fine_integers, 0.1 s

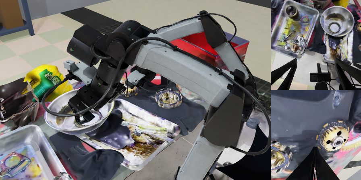R 433 -122 53, 18 -2 -98, 98 0 18, 2. L 275 357 309, 45 1 -89, 2 -100 0, 98. Camera -112 740 741, 46 -68 -57, -83 -55 0
43255,-12190,5259,21230,21114,1724,189,27540,35690,30926,-30556,-260,-7234,9820

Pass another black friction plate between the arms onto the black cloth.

44148,-12170,5650,21377,20684,2165,132,27532,35687,30931,-30559,-262,-7235,9820
